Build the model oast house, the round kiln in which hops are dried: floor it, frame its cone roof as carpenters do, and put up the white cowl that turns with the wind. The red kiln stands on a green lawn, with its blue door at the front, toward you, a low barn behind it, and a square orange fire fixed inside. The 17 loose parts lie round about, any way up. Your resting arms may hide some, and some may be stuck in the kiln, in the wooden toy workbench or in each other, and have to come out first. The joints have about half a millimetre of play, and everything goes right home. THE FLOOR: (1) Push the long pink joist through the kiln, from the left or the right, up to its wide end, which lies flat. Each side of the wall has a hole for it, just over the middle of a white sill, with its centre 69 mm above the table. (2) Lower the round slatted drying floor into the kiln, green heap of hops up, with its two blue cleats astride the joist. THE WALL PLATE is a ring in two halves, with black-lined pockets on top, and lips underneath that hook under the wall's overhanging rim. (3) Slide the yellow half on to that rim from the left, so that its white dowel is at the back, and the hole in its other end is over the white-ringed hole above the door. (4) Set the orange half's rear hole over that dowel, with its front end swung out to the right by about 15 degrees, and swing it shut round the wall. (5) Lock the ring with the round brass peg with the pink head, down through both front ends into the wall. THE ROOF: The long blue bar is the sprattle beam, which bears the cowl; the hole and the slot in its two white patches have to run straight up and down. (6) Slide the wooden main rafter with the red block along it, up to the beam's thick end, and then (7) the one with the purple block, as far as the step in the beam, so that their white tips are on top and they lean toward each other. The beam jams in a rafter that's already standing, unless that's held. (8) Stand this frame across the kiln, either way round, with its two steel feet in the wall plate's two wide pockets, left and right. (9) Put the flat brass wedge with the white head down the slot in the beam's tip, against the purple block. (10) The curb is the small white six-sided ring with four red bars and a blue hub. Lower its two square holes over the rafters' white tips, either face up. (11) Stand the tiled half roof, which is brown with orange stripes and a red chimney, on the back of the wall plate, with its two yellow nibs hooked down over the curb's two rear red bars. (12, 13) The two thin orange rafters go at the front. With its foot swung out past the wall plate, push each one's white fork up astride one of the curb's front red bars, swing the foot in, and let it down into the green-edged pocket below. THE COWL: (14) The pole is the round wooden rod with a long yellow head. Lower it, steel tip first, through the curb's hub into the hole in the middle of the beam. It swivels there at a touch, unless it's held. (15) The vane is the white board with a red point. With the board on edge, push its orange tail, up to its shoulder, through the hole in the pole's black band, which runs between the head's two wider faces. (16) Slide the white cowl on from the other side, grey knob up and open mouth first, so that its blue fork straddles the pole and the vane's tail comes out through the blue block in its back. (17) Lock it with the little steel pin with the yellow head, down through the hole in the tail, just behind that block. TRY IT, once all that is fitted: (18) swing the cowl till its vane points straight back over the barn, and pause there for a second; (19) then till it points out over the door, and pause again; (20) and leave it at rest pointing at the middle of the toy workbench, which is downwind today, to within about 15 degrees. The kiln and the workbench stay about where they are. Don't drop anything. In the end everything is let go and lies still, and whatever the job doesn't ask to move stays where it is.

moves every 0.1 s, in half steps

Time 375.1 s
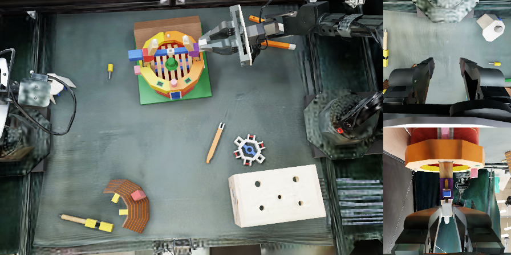C577 R505679345403521486485500599013 L408660294500600501495499600037

R500484502
R500484502
R500486502
R500486502
R500486502
R500486500
R498494500
